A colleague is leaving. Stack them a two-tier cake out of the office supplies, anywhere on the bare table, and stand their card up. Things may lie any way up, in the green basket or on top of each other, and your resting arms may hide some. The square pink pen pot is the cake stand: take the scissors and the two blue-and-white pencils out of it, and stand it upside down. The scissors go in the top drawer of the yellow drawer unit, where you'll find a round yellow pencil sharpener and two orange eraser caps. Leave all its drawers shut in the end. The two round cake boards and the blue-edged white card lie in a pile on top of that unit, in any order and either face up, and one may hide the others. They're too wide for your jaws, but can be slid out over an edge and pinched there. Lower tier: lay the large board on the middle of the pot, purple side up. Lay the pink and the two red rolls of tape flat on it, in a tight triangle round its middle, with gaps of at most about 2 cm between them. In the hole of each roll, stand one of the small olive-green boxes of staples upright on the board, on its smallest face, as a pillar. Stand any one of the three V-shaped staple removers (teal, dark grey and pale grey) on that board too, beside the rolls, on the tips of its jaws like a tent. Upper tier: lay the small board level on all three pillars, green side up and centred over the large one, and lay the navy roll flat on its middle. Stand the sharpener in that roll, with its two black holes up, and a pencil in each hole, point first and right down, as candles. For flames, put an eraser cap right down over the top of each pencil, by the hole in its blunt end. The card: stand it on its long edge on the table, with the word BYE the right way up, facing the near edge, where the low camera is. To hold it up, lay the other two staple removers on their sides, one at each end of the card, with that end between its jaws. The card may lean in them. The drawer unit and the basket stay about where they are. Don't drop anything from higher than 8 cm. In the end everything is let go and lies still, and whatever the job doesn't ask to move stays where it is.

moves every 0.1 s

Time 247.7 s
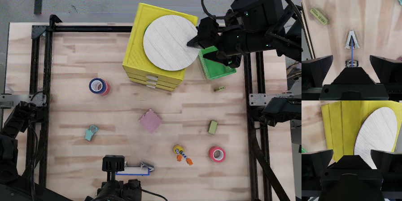C585 R536622299440578515424438519079 L474647195500600500503500600078

R500493500
hold
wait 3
R500500501
R499500501500501502500
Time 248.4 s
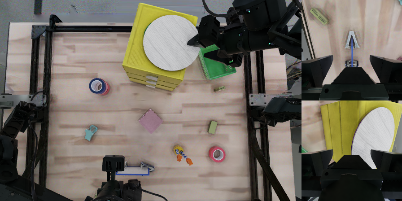C585 R536621299440578515424438519079 L474647195500600500503500600078

R497501504501502504500
R496502505501502507500
R494502506501502509500
R494501507501502511500
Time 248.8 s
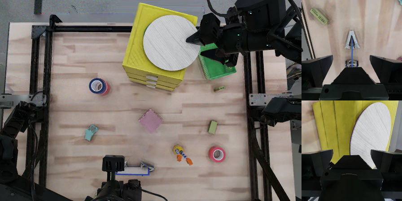C585 R534622301433572518431430520079 L474647195500600500503500600078

R494501508501502512500
R495501508501502513500
R497500507502501514500
R499499507503501515500
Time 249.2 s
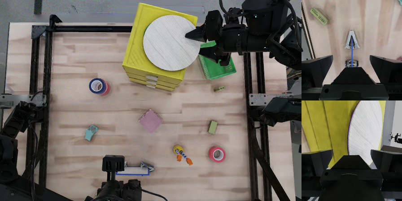C585 R532622305421558521446418520079 L474647195500600500503500600078

R500499505503501516500
R502498504503500516500
R505497501504500515500
R507498500504500515500
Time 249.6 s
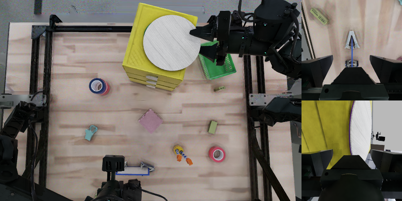C585 R533621306411538524465408517079 L474647195500600500503500600078

R508497496505499514500
R510497495505498514500
R512497492506498513500
R513498491506498512500
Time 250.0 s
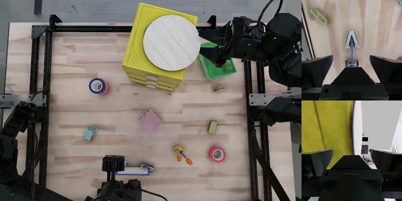C585 R537620304405518525483402510079 L474647195500600500503500600078

R512498490505498510500
R512499489505497509500
R511498489505498508500
R510499489504498506500
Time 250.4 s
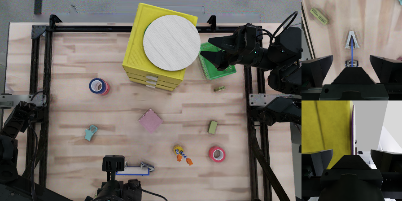C585 R542619300403505523496400503079 L474647195500600500503500600078

R508499491503498505500
R507500493502499503500
R504499496502500502500
R501500498
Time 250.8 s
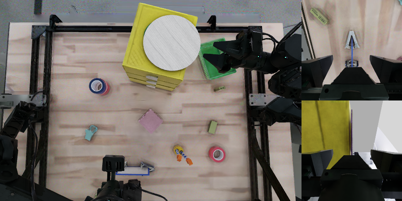C585 R544618298402500522500400500079 L474647195500600500503500600078

hold
hold
hold
hold
R495501502500500500460
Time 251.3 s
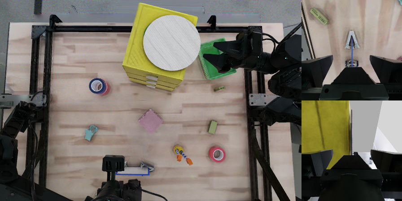C585 R544619298402500522500400500073 L474647195500600500503500600078

R490500503500500500460
R486498504500500501467
R485499503500499501486
R485498504
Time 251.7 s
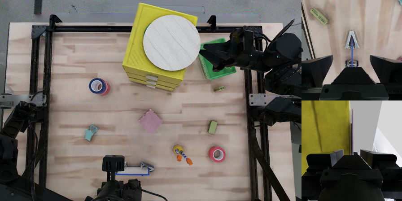C585 R538619299402499521500400500034 L474647195500600500503500600078

R485498503
R486498503
R488499503
R493499502500500500466
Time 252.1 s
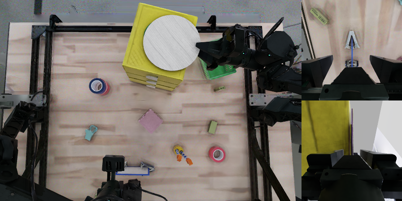C585 R533618300402500521500400500028 L474647195500600500503500600078

R498499501500500500466
R500499500500500500479
hold
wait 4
R500487500
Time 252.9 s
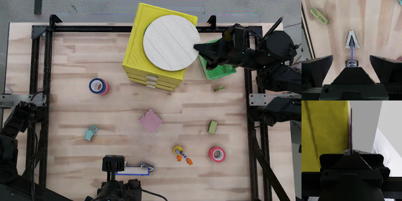C585 R533618300402500521500400500004 L474647195500600500503500600078

R500476499
R500464499
R501460499
R501458499
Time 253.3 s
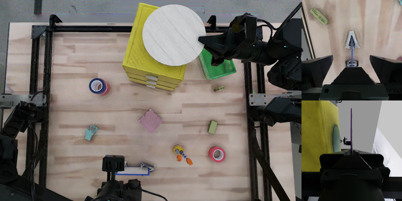C585 R533604300402500521500400500004 L474647195500600500503500600078

R501459499
R500464499
R500469499
R500483499510501498497
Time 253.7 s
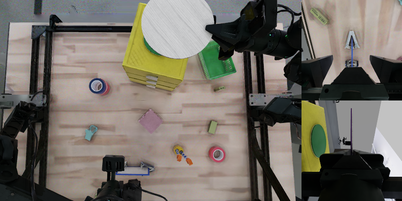C585 R533591300402500521500400498004 L474647195500600500503500600078

R501493500520501495497
R500499500536501492497
R500499500547501489497
R500499499552501488497
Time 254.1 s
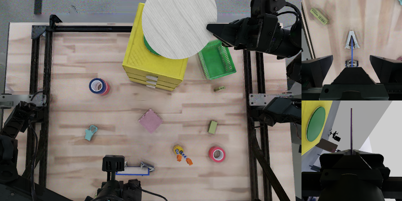C585 R533590300402500521489415449004 L474647195500600500503500600078

R500499500551502488497
R500499500551502488497
R500500500551502488497
R500499500551501488497
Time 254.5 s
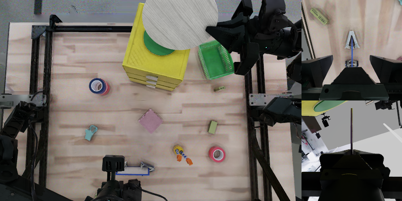C585 R533590300402500521480471406004 L474647195500600500503500600078

R500499500551501488497
R500499500551501488497
R500499499551502488497
R500500500541501491497
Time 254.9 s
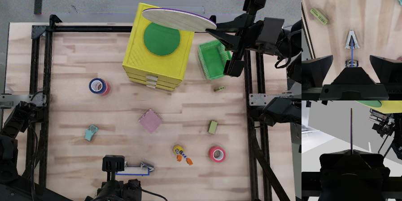C585 R533590300402501521481541411004 L474647195500600500503500600078

R500500499531501493497
R500500501515501497497
R500499499505500499497
hold
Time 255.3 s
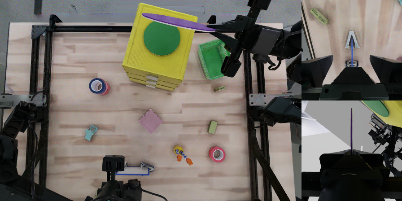C585 R533590300402500521483559421004 L474647195500600500503500600078

hold
hold
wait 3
R491504492504499500497
R482508484508497500497
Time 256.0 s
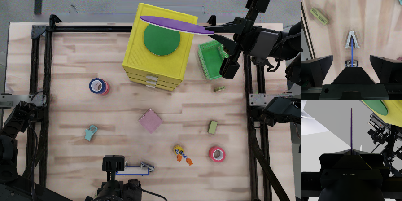C585 R531591298402500519484561422004 L474647195500600500503500600078

R478512477511496500497
R478513474512497500497
R478512472512497501497
R487507483507498501497
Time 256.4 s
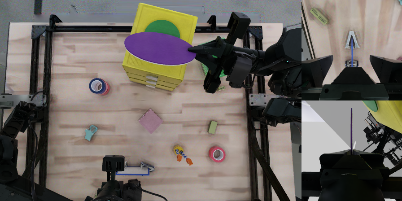C585 R523595287401496514487573433004 L474647195500600500503500600078

R490507483506498501497
R487510475508497501497
R484513467511496501497
R490508481507498500497
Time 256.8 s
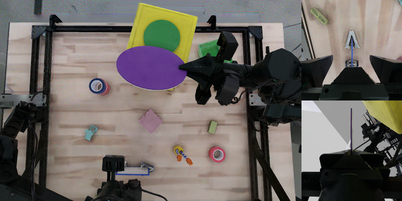C585 R518599278401493509489580441004 L474647195500600500503500600078

R493508480506499501497
R492510473508498502497
R491513465510497501497
R495507479506499501497
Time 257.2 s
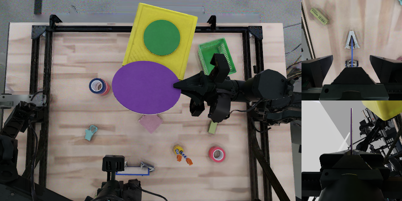C585 R515602267401491504490586450004 L474647195500600500503500600078

R496512481506499500497
R496519477508499499497
R494523469510498499497
R497513481507499500497
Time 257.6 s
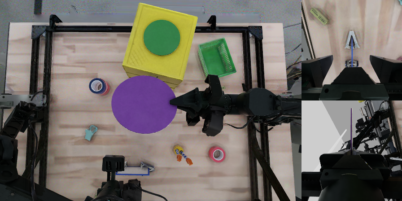C585 R514609257400491501491591459004 L474647195500600500503500600078

R498517486507500498497
R498526484509501496497
R498533479511501495497
R499521488506501497497
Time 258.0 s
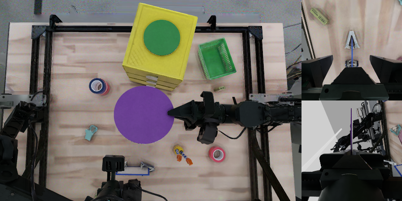C585 R513618251400495501495595471004 L474647195500600500503500600078

R501523491506501496497
R502530491509501495497
R502537488511501493497
R501521494507501496497
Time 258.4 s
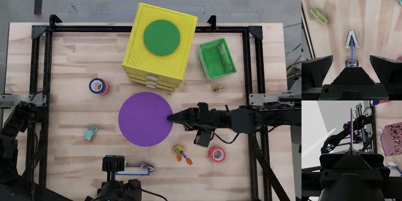C585 R514629247400501501501598482004 L474647195500600500503500600078

R503518495506501496497
R505521495507501496497
R505522493508501496497
R504518495507501497497
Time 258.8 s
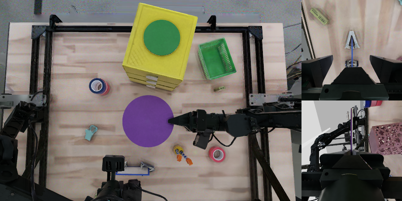C585 R516636245400506502505599491004 L474647195500600500503500600078

R503514496505500497497
R502510498503500498497
R502507498502500498497
R503507498503500498497
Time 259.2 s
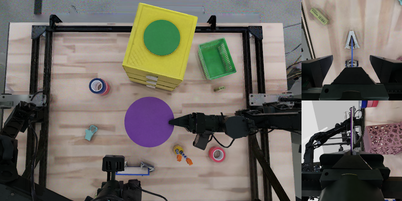C585 R517640244400508502508600496004 L474647195500600500503500600078

R503507498503500498497
R502506499
R502505499502501499497
R502505499
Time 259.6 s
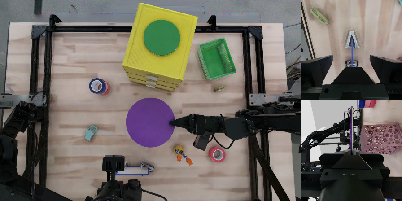C585 R518642243401510503510600499004 L474647195500600500503500600078

R502506499502500499497
R502505499
R502503499
R501502499
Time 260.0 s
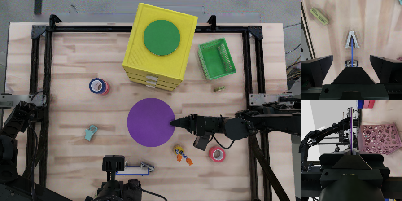C585 R518643243401510503510599501004 L474647195500600500503500600078

hold
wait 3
R500506500500501499497
R500512501
R500511501
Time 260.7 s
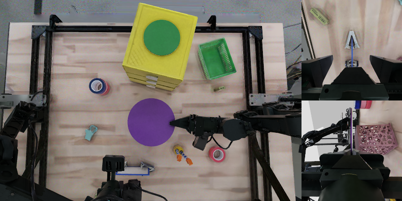C585 R518646243401511504511599501004 L474647195500600500503500600078

R500507501
R500504500500500500540
R500502500500500500540
R500501499500500499532
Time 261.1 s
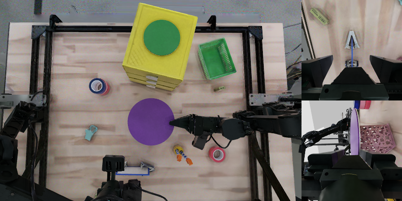C585 R518647243401511504511599501037 L474647195500600500503500600078

R500501499500500499512
hold
hold
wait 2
R506499500
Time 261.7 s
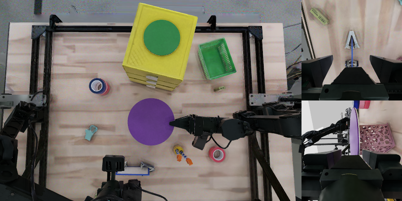C585 R519647243401511504511599501043 L474647195500600500503500600078

R511499500
R515499500
R516499499
R512496499
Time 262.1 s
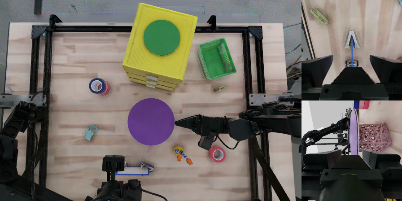C585 R524646243401511504511599501043 L474647195500600500503500600078

R507492500
R503484501
R502477500
R501480500500500500535
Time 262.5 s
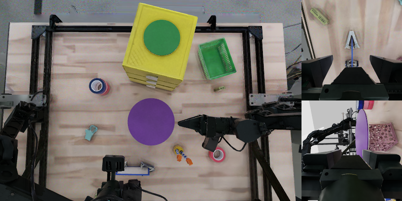C585 R525640243401511504511599501049 L474647195500600500503500600078

R501484500500500500535
R500491500500500500523
R500497500500501500505
hold
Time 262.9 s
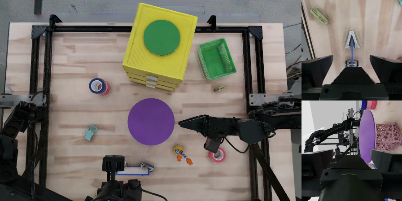C585 R525636243401511504511599501078 L474647195500600500503500600078

hold
hold
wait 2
R500501499499499499500
R500503497498498498500
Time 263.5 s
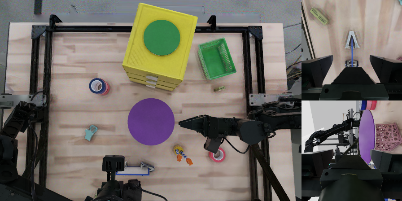C585 R525637242401512504512599500078 L474647195500600500503500600078

R500505493496496496500
R502508490494495494500
R503512487493494492500
R505513484491493491500
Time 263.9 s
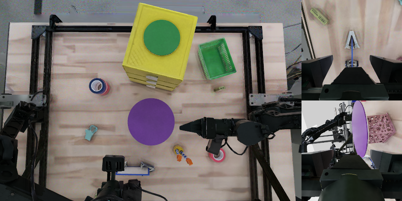C585 R526641239402521497521597493078 L474647195500600500503500600078

R507515482489493489500
R510517480487492487500
R513518480487492485500
R517518479486493483500
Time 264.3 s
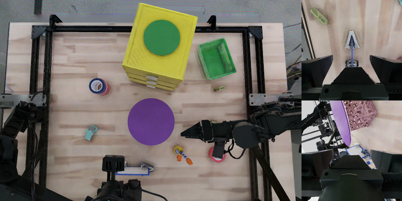C585 R531647231409537482541589480078 L474647195500600500503500600078

R521520479485494481500
R524519480484494480500
R528518481484495479500
R531516482485496478500
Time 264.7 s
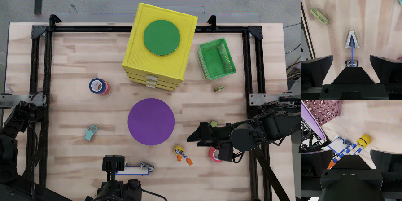C585 R542655223424556467565568466078 L474647195500600500503500600078

R533514483486498478500
R534512485487499478500
R536511487488500478500
R536509490489500478500
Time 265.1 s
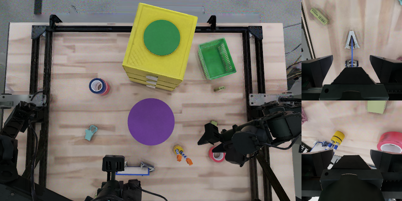C585 R556660218444571457582538457078 L474647195500600500503500600078

R535507491490501479500
R533505493491502481500
R530503494493502483500
R527502496494502485500
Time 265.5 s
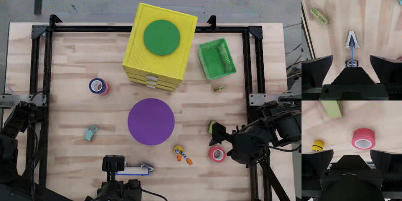C585 R569661216462578450587511451078 L474647195500600500503500600078

R522501497495502488500
R516501498496501491500
R509500499498501495500
R503499499
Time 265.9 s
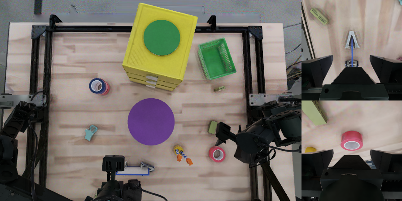C585 R574662215469579448586500450078 L474647195500600500503500600078

hold
hold
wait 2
R498505498
R497509494
